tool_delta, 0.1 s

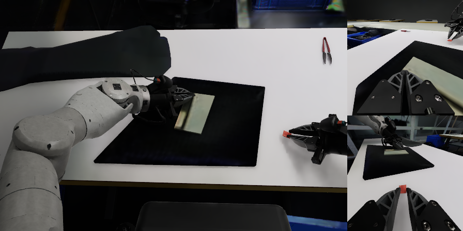R 267 846 424, -75 51 42, 49 0 87, 16. L -9 853 572, 83 47 31, 35 1 -94, 0. Camera 868, -6 86 51, 100 7 0

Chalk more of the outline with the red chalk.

R509501499500502499484 L496503501499499499500
